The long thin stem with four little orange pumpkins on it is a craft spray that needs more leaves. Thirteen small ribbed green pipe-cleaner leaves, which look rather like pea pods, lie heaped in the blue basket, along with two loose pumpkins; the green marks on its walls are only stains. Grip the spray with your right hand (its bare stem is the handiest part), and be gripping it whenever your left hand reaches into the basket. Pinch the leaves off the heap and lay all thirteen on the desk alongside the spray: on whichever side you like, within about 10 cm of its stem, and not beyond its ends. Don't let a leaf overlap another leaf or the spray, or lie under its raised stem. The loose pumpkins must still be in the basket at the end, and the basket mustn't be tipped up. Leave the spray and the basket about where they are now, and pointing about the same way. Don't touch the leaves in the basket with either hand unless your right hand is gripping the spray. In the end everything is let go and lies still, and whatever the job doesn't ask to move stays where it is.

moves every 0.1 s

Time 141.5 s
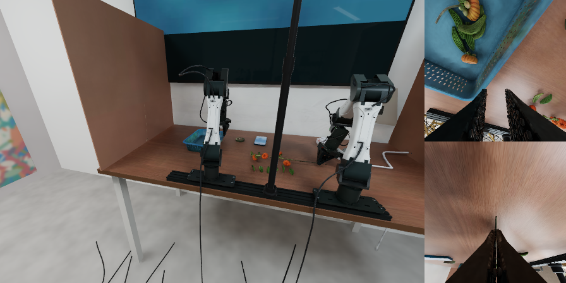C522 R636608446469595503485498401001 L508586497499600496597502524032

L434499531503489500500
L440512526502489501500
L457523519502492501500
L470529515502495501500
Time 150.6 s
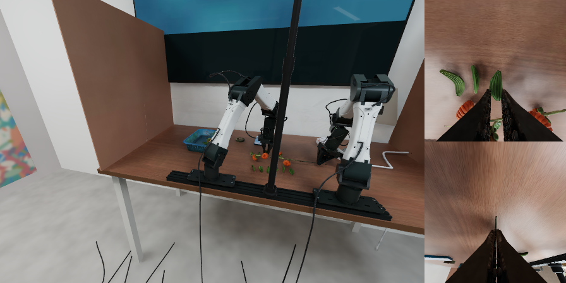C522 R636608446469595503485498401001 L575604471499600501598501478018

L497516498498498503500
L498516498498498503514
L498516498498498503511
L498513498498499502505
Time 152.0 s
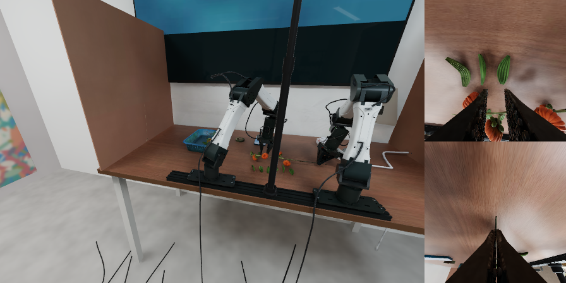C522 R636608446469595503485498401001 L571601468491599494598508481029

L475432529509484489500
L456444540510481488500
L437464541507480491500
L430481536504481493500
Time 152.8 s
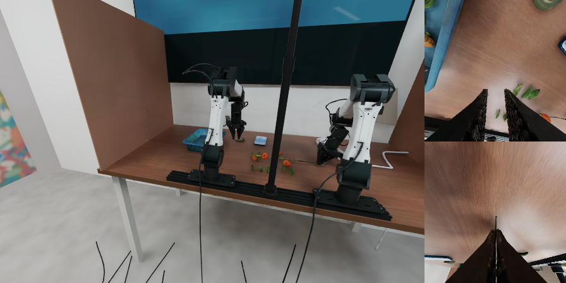C522 R636608446469595503485498401001 L530588491504600501596496526029

L432486533505487493500
L432486532505487493500
L434485535505487493500
L436486538505488493500
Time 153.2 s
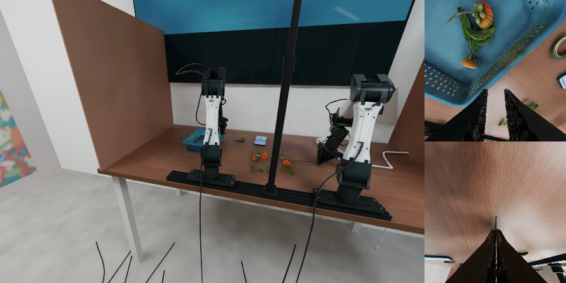C522 R636608446469595503485498401001 L506587501509599506589489545029

L440492537504489493500
L445495533504490493500
L457502529504491494500
L466508526504492495500
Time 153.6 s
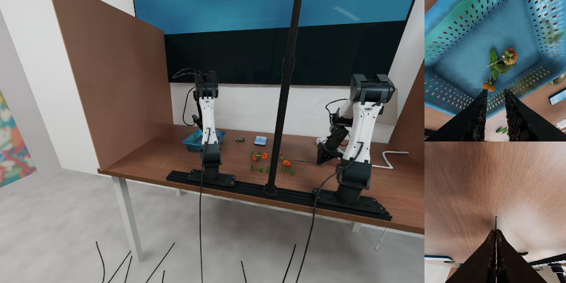C522 R636608446469595503485498401001 L488590510514599507580484558029

L480514521503495496500
L488516518503498497500
L494510514504499498500
L496505511504500499500
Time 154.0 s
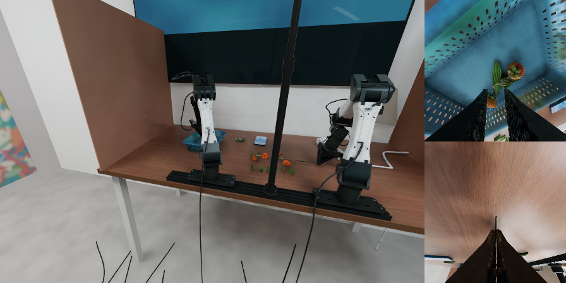C522 R636608446469595503485498401001 L485597514516598508578482560029

L496500507503500499500
L496499503
L497499502
L496498502
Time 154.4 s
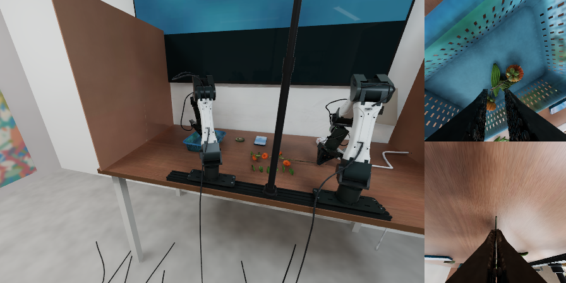C522 R636608446469595503485498401001 L485597514516598509578482560029

L496497502
L496497502
L496497502
L497498502
L498498503
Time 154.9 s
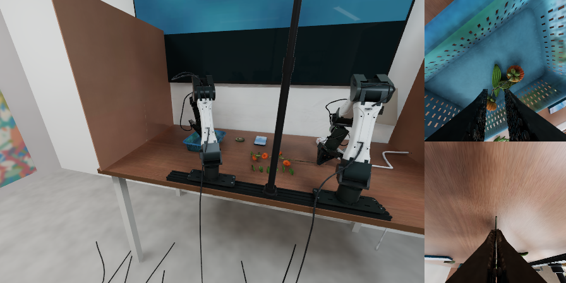C522 R636608446469595503485498401001 L484597514517598509578481560029

L499498503
L499498503
L499497503
L499497503
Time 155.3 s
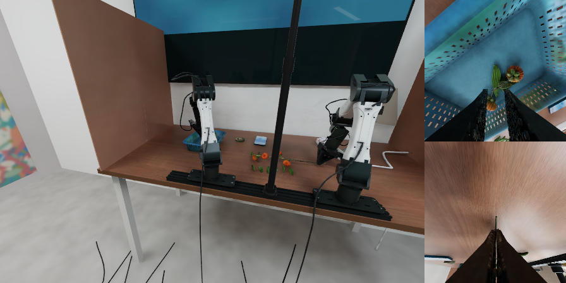C522 R636608446469595503485498401001 L484597515517598510578481560029

L500498502
hold
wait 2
L500498499501506502500
L500495499501512503500
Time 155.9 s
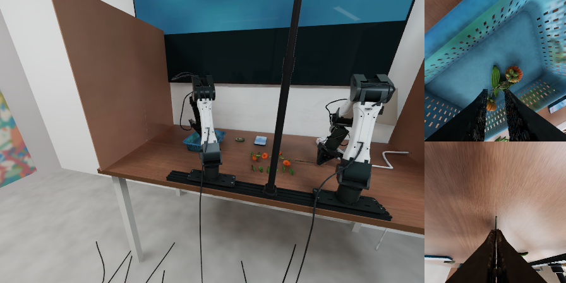C522 R636608446469595503485498401001 L484596515517598510579480558029

L500493499502522506500
L501493500503529508500
L502495499503534509500
L503497498502536510500
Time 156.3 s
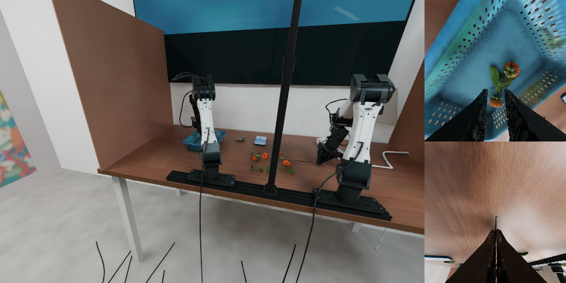C522 R636608446469595503485498401001 L484594515515598510592482536029

L505498499502537510500
L507499499502538510500
L508500499501539510500
L508500499501539510500
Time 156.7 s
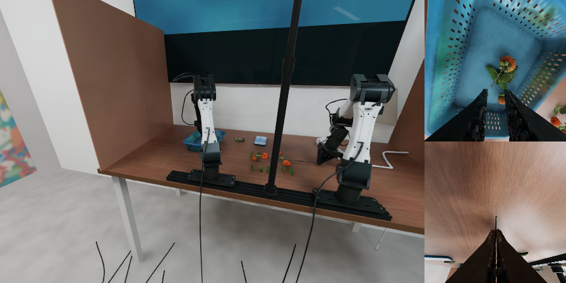C522 R636608446469595503485498401001 L486593515512599508599488501029

L508501499501539510500
L507501499500539509500
L507501499499539509500
L507501499500540509500
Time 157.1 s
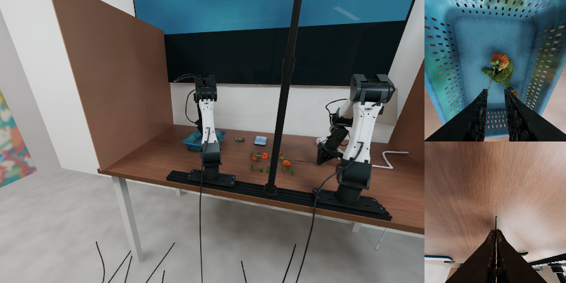C522 R636608446469595503485498401001 L489593515508600505594494465029

L508502499499540509500
L508501499499540508500
L508502499498539508500
L507502499498539507500
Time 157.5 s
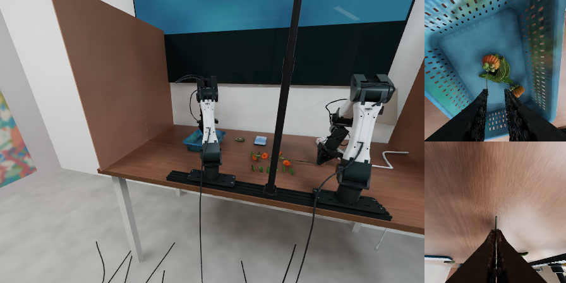C522 R636608446469595503485498401001 L491594514504600503575499433029

L507504499498533506500
L507505499499527505500
L506504498499518504500
L505503498499511504500
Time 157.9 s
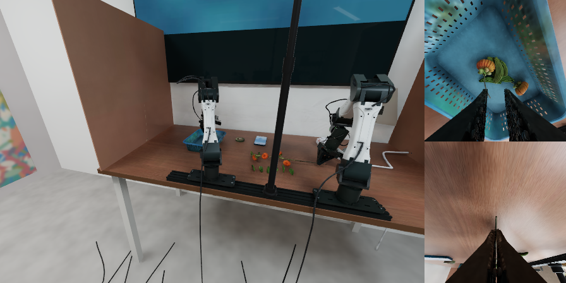C522 R636608446469595503485498401001 L492594514502600502557500418029

L504503497499506503500
L503503497499504503500
L504503497498503503500
L504503496498503502500
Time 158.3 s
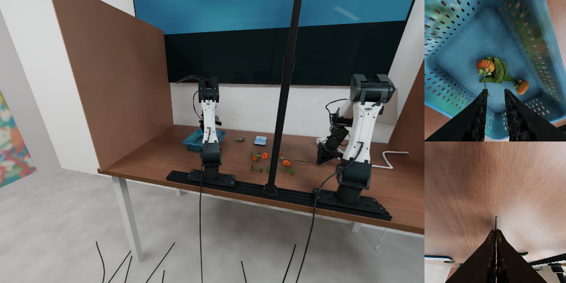C522 R636608446469595503485498401001 L492595514501600502554501416029

L503503498
L501502498
L500502498
L501502498
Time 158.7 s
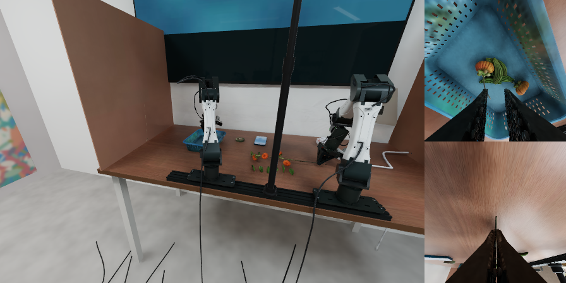C522 R636608446469595503485498401001 L493595514500600501553501415029

L501502498
L501502498
L500501498
L500501498
L500501498
L500501498
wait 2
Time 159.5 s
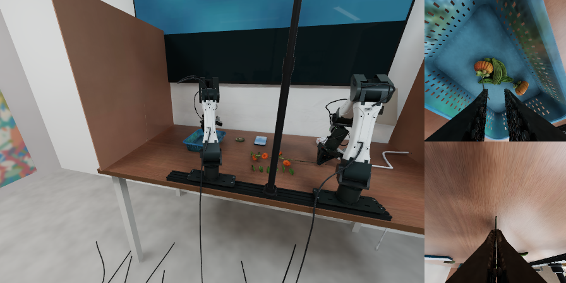C522 R636608446469595503485498401001 L493595514500600501553501415029

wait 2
L499504497500505500500
L498508495500511501500
L498509496500510501500
L498506501502507500500
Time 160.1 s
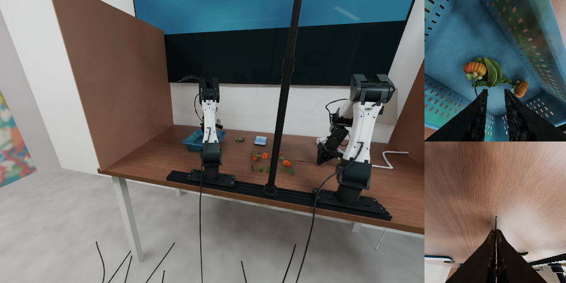C522 R636608446469595503485498401001 L493599511500600498546498411029

L498505503503504500500
L499507503
L498507502
L498507503
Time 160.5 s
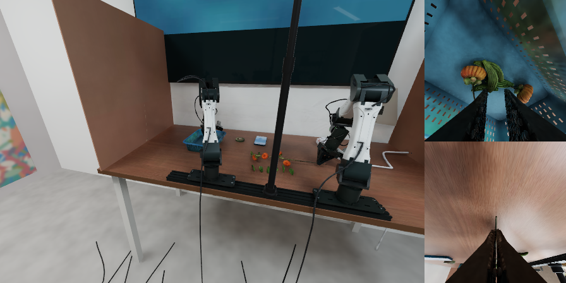C522 R636608446469595503485498401001 L493602511500600499544500410029

L498509502
L498510502
L498511501
L498510501
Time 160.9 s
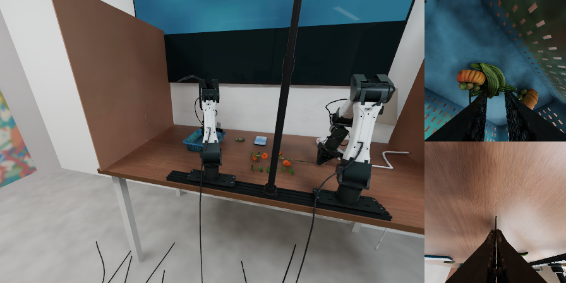C522 R636608446469595503485498401001 L493605511500600500544500410029

L498506502
L498502502
L498501502
L498501502
L498501502
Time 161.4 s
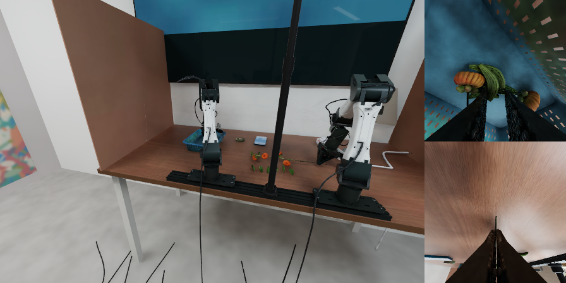C522 R636608446469595503485498401001 L493606511500600500544500410029

L498501502
L498501501500499500495
L498501501500499500495
L499501501500499500494
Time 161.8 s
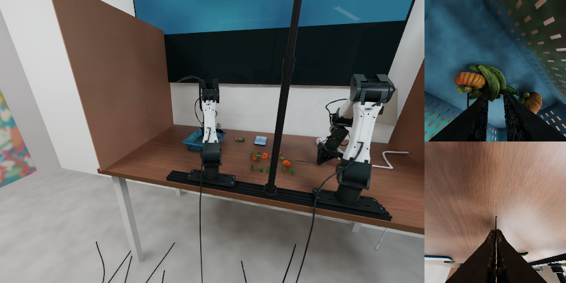C522 R636608446469595503485498401001 L493606512500600500544500410024

L500501501500500500494
L500500501500500500494
L500500501500500500494
L500496502500500500494
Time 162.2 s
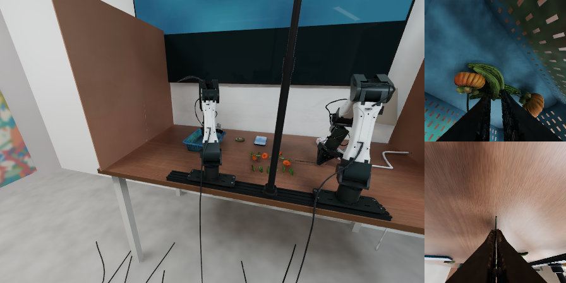C522 R636608446469595503485498401001 L493606512500600500544500410017

L500491503500500500494
L499482505501500500494
L499474506502500500494
L500462508503494501495
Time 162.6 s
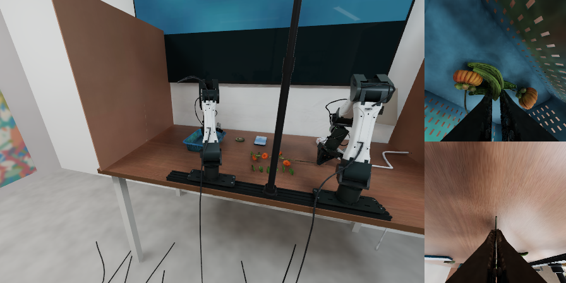C522 R636608446469595503485498401001 L493604510500600496544497410014

L500452508504489501495
L499443501506479501495
L499437493507472501507
L499441477508466501500
